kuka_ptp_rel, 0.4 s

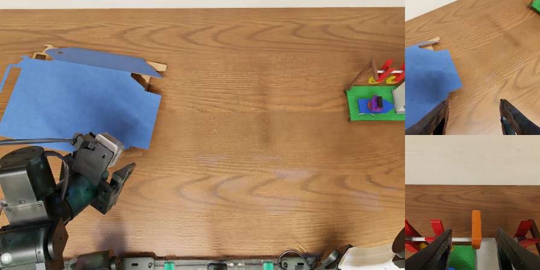R joints -40 97 69 -2 -37 -19, 428 -486 224, 91 1 -41, 1 -100 0, 43. L joints 8 43 58 -62 34 31, 210 191 270, 64 -45 -62, -57 -82 1, 50. Camera 53 36 883, 32 0 -95, 0 -100 0

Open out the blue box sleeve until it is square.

R: PTP_REL {A1 -2.91, A2 -4.36, A3 -1.60, A4 -4.32, A5 -2.59, A6 -1.99}
R: GRIP(44.2)
L: GRIP(49.6)
